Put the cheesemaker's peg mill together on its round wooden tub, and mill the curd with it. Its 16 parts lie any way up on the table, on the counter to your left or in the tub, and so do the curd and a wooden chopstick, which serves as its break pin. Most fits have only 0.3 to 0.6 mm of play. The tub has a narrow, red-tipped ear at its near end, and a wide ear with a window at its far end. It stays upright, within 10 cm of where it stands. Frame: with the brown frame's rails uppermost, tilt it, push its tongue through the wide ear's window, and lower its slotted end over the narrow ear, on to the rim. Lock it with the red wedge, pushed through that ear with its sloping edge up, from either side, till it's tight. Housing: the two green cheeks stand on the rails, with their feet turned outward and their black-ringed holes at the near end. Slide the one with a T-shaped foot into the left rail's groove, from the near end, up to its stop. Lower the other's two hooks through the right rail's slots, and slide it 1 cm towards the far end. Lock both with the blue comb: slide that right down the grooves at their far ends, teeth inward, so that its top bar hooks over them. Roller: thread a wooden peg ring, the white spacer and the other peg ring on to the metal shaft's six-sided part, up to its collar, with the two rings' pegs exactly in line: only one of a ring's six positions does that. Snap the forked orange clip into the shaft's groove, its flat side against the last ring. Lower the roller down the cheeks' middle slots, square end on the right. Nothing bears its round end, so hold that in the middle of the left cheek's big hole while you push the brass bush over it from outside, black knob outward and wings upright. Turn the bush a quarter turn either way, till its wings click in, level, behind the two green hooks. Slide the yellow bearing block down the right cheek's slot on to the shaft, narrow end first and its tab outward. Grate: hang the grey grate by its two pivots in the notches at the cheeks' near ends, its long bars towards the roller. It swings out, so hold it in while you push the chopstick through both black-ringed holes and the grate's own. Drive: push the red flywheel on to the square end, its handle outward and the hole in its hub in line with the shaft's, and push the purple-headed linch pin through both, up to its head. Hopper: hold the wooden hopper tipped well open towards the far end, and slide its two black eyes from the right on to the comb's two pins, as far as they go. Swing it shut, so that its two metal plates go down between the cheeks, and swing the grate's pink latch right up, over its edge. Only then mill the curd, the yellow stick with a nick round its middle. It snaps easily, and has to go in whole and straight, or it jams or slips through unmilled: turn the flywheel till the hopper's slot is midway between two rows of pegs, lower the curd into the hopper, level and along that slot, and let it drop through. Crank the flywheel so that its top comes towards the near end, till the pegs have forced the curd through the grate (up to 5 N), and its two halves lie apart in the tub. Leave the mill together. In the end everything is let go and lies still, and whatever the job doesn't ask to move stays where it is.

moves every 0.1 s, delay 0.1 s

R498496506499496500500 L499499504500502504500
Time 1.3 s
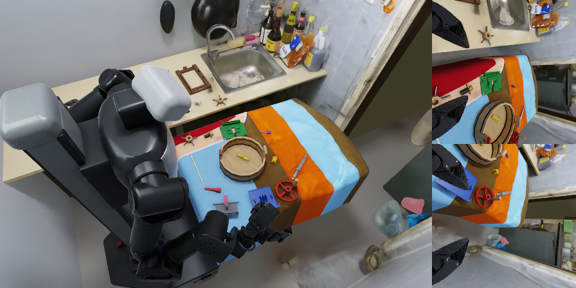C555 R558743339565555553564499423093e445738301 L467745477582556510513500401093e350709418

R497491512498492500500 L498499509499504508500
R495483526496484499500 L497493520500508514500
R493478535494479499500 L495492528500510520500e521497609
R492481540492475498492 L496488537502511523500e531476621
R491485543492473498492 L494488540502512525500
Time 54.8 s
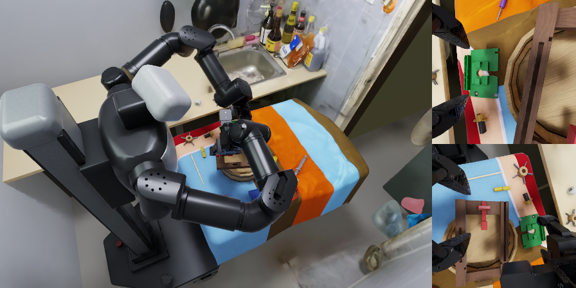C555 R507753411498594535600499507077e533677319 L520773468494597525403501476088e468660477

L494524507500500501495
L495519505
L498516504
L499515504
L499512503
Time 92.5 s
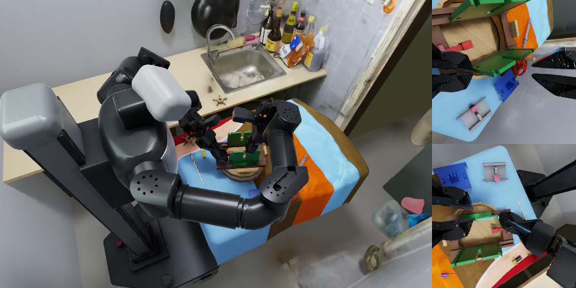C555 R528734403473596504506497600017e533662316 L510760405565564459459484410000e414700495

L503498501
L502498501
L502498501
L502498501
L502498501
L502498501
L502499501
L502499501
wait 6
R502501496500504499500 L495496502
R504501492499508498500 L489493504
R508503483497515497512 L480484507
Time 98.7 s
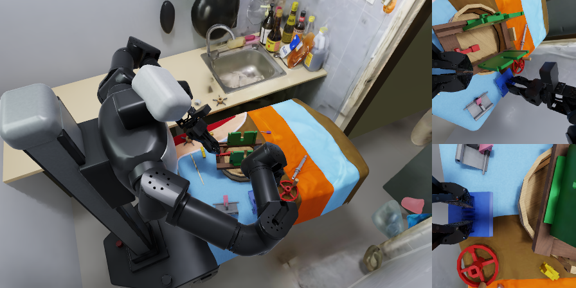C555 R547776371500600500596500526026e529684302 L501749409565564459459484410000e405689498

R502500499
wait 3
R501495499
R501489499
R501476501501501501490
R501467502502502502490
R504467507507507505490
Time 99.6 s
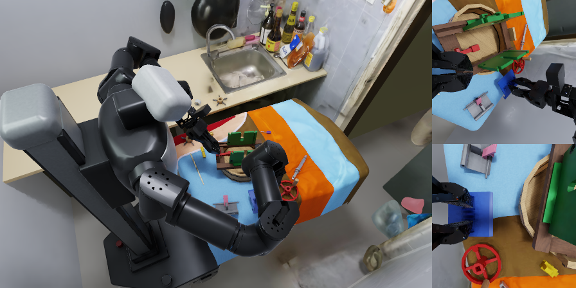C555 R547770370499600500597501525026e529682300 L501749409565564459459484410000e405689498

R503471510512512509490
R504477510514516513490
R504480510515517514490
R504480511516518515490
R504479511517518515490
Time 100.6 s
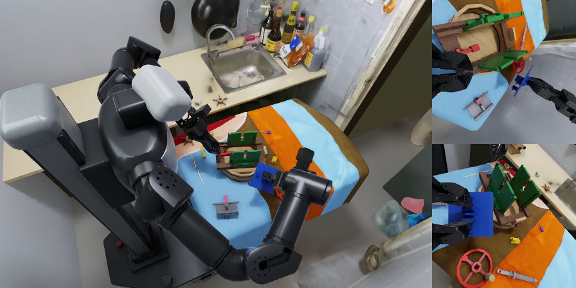C555 R549746381471576558587546483026e521686284 L501749409565564459459484410000e405689498

R505479510517519516490
R505480509516519516490
R504481508516518516490
R504481508516518515490
R504482507515518516490
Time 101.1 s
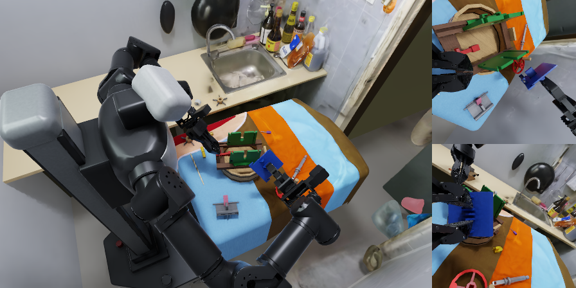C555 R552734387478546586563574477026e513691276 L501749409565564459459484410000e405689498

R502483507515516515490
R501484508515516515490
R499485507514515515490
R499485507514515514490
R500484507514515514490e479508487 L506493500499500499500
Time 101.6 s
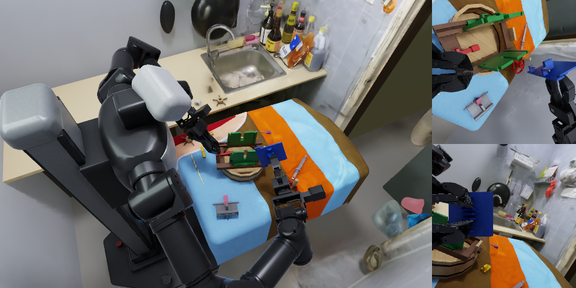C555 R555724391498516599535593485026e503694267 L501749409565564459459484410000e405689498

R498485508515515515490e479510489 L512486501498500497500
R499482509516516516490 L524473502497501492514
R497482510516516516490 L530465503496502489508
R497481510516516516490 L535461505497503487515
R497481510517516516490 L536460506498504487510
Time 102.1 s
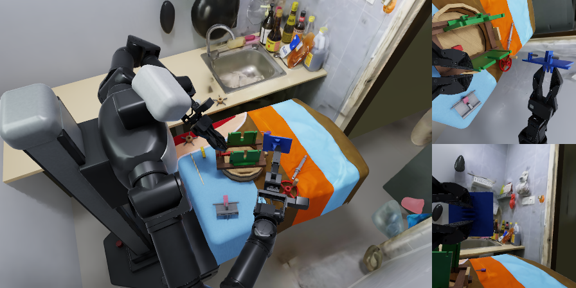C555 R557714395528492596507600506026e493699263 L509739409570554453455484412008e406688499

R497480510516515515490 L539454505500505486518
R497480510516515515490 L543449505502505484514
R498483508513511511490e477537517 L544447505505505483509
R496489506509506508490e481528516 L543449505507505484500
R500494501504504503490 L542449504509503485500e531493500
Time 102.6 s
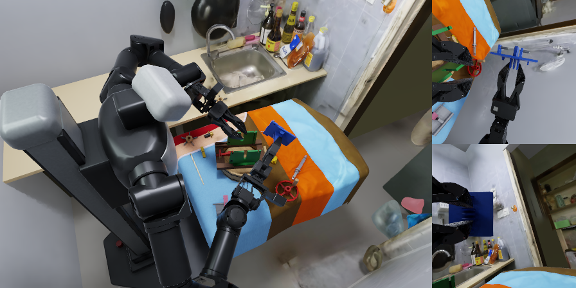C555 R558706399554480582489594531026e483713268 L528717410576538448444499417026e414687499

R500495501 L540451504510501485500e532491499
R500498500 L529463502508501488500
L519476501505501492500
L510488500502500496500
L504494500
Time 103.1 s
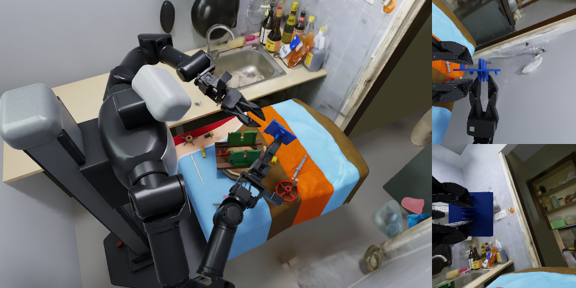C555 R558705399556479580488594533026e481717270 L541700412581530450444520420026e425685499

L502498501
L501498501
L501498501
L501498501
L501498500
L501498500
L501498500
L501498500
L501498500
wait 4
L507503497
L514507494499499500500
L516510491
L515510489
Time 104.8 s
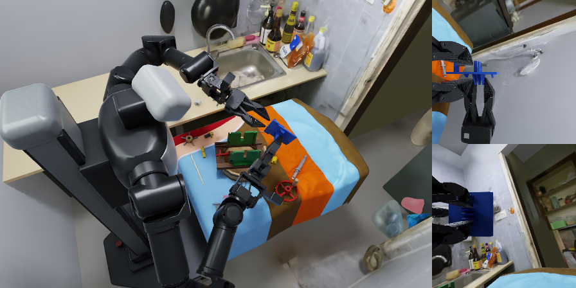C555 R558705399556479580488594533026e481717270 L546699410583527451445521419026e429686498

L512508491
L510506493
L506504497
L501503498
L499503500500500500474
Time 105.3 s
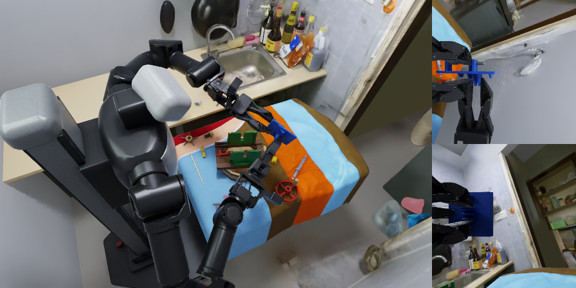C555 R558705399556479580488594533026e481717270 L551702407583528451445520419026e435689495

L499503500500500500474
L499503499499501501482
L500502501
L500502501
L500502501
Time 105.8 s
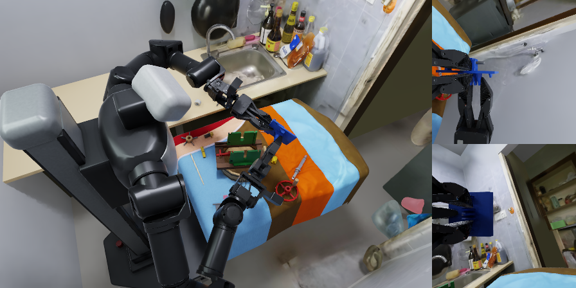C555 R558705399556479580488594533026e481717270 L551702407582527450444520419005e435689495

L500502501
L500502501
L500502501
L500502501
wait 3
R500500500500500500514
R500500500500500500511
R500500500500500500509
hold
L499498499
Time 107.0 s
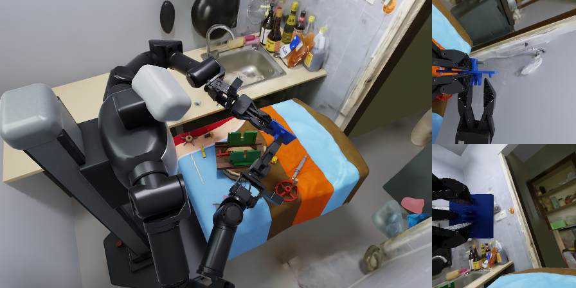C555 R558705399556479580488594533035e481716270 L551703407582528450444519419005e435689495

L499498499
L499498499
L499498498
L499499498
L500499498
L500498498
L500498498
L500499498
L500499498
L500498499
L500498499
L500499498
L500499498
L500498499
L500498499
R497501495 L500499498
R493503490 L499499498
R489504485
R486505483
R477510493495496502500
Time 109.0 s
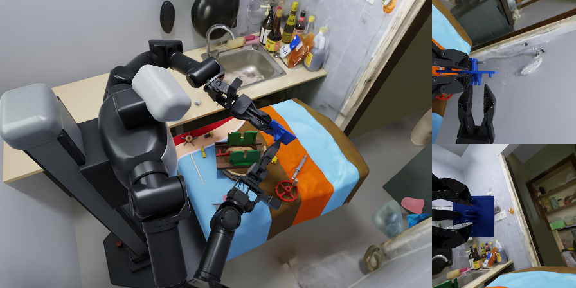C555 R555706396556479580488594533035e479713266 L551702407582528450444519419005e435689495

R469515505490493504500
R464516522485489505523 L499497500503502502496
R460517535481486505523 L498495502506503504496
R459513540480485505540e513514514 L498489505512507507496
R459512540481486505530e513524524 L498487507516510511496
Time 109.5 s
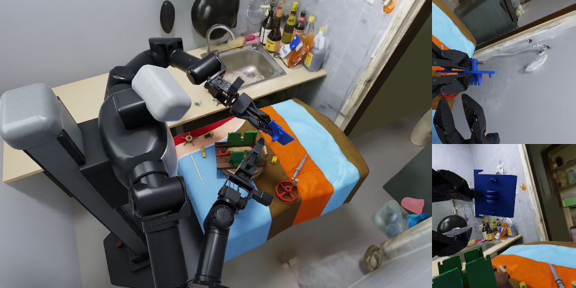C555 R538715403542506590477597505056e482708264 L549704408578537449440521423005e437685495

R461509539483487505532 L499485510518511512496
R459510540482486505520 L499487510520511512496
R462508538483486504511 L498492510520511513496
R465507537485487504500 L497495508520512514496
R476505527489491503500e516520543 L497500510520512514496
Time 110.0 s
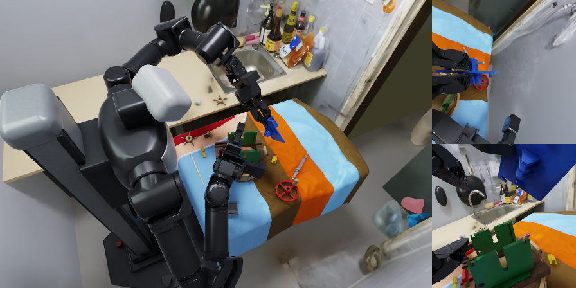C555 R519724422518541589471589465092e491720280 L546701412554570453420526446005e452665490

R483502519493494502500e509513532 L496502509520512515496
R492502509497497501500 L496507510521511515496
R497500504 L496509511522511515496
L495512511521512515496
L496513513521512515496
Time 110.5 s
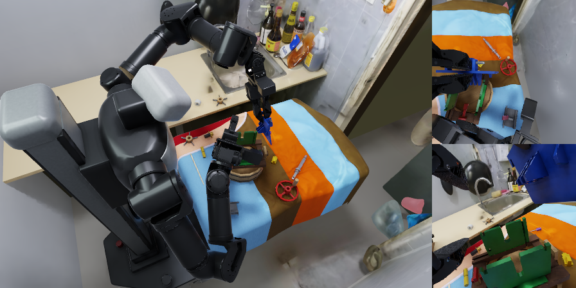C555 R513725428511549586471585455093e496725292 L543705417522594475405515474005e463644476

L496516512519510513496
L497517510517508511496
L498518507511505507496
L500517504506503504496
L499516502
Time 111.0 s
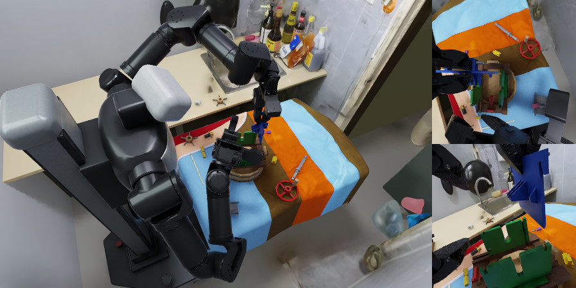C555 R513725428510549586471585455093e496725292 L541713421502600499400502492005e471636462

L499516500
L499509500
L499503500
hold
hold
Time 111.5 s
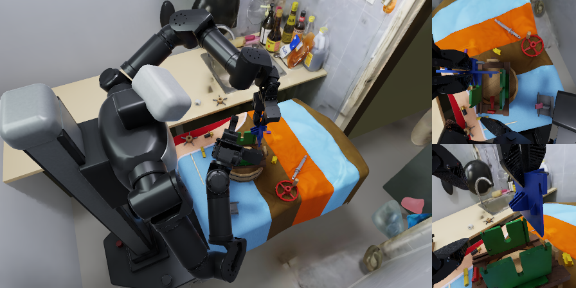C555 R513725428510549586471585455093e496725292 L541717422500600500400500492005e472638461

L500503499
L499506498499500500496
L499508497
L498507497
L499506495504499500496
L500506494507500501496
L500505495506501501496
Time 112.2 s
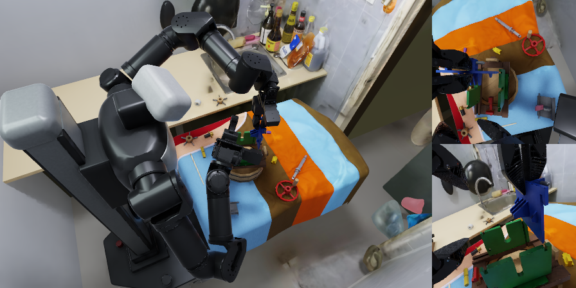C555 R513725428510549586471585455093e496725292 L541721420500600503400500492005e474639460

L500504500
L500504501e503509502
L500505500e503511504
L500504497
L500501497
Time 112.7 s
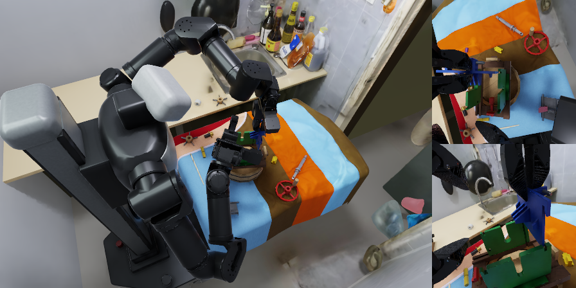C555 R513725428510549586471585455093e496725292 L541723420500600507400500492005e476641458

L500499497
L501499497
L501501498499500500496
L500502500497500500496
L500502502496500499496e498510512
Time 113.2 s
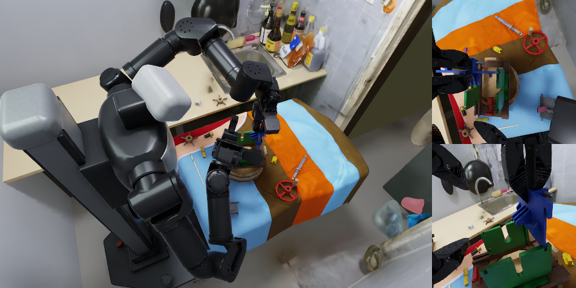C555 R513725428510549586471585455093e496725292 L541724419500600506400500492005e476642458

L500502502497500499496e497510512
L499503501496500500496
L500502502496500500496
L500502502496500500496
hold
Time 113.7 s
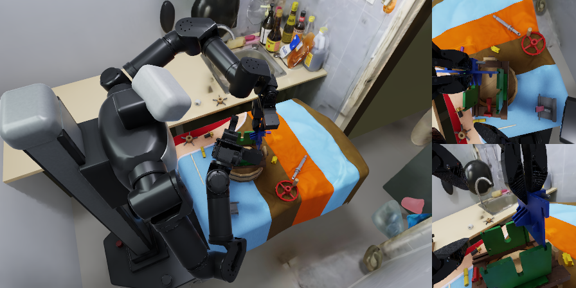C555 R513725428510549586471585455093e496725292 L541725421500600500400500492005e475646463

L500501500
hold
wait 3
L500505499
L500510499
L500514500
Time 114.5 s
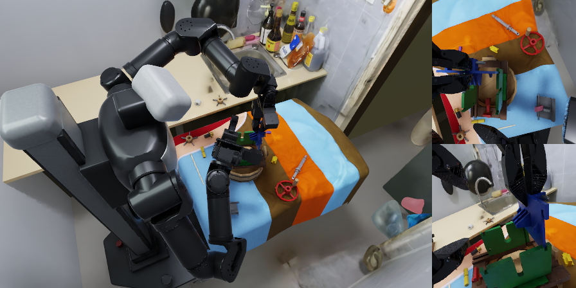C555 R513725428510549586471585455093e496725292 L541727421500600499400500492005e475647464

L500515501
L500515501
L500515501
L500515501
L500515501
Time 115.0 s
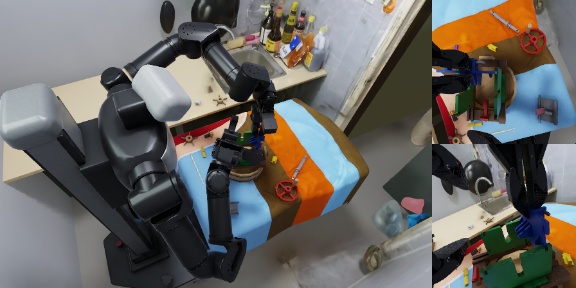C555 R513725428510549586471585455093e496725292 L541734420500600498400500492005e475651464

L500510500
L500508500
L500508500
L500509500
L500507500e501510501
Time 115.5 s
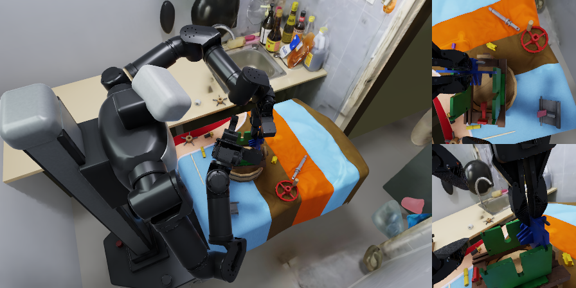C555 R513725428510549586471585455093e496725292 L541738421500600498400500492005e476653465

L500505500e501509501
L500505499
L500505500
L500505500
L500505500
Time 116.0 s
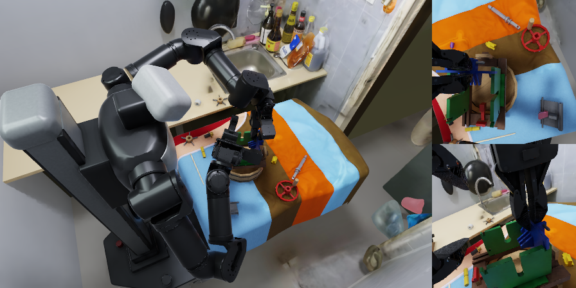C555 R513725428510549586471585455093e496725292 L541741421500600499400500492005e476657465

L500504500
L500502500
hold
hold
L500503500500500500508
L500505500
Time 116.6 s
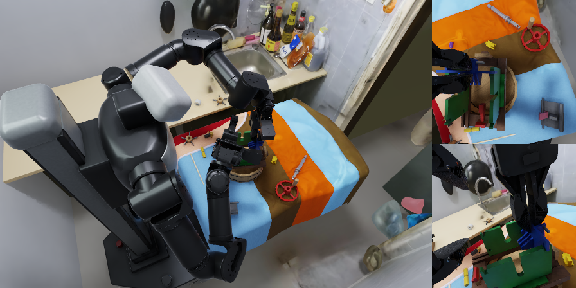C555 R513725428510549586471585455093e496725292 L541743421500600499400500492005e477658465

L500506500
L500506500
L500506500
L500506500
L501504500
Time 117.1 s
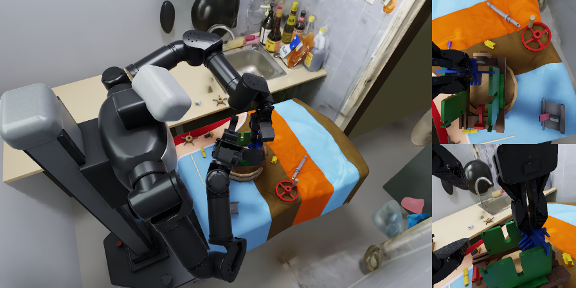C555 R513725428510549586471585455093e496725292 L541745420500600499400500492005e477659465

L501504500
L500505500
L500504501
L500502501
hold
